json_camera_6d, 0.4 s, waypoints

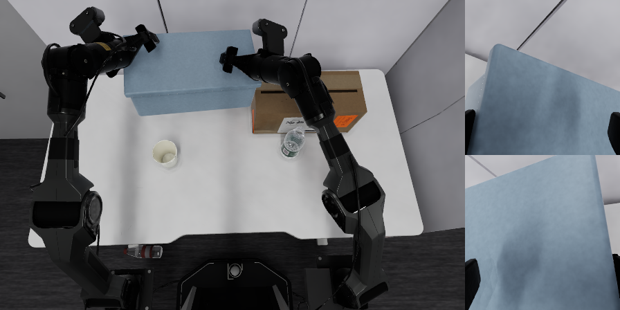R 23 -230 703, -48 -37 80, 85 5 53, 100. L -228 -254 679, 24 -43 87, 85 -35 -40, 100. Camera 892, 1 -34 -94
{"right": {"position": [0.023, -0.230, 0.703], "rotation": [0.233, -0.929, -0.289, 0.848, 0.049, 0.529], "gripper": 0.100}, "left": {"position": [-0.228, -0.254, 0.679], "rotation": [-0.476, -0.834, -0.279, 0.846, -0.349, -0.402], "gripper": 0.100}}

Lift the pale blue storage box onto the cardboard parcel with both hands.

{"right": {"position": [0.112, -0.249, 0.602], "rotation": [0.240, -0.879, -0.413, 0.766, -0.089, 0.636], "gripper": 0.100}, "left": {"position": [-0.065, -0.255, 0.598], "rotation": [-0.494, -0.814, -0.303, 0.767, -0.245, -0.593], "gripper": 0.100}}
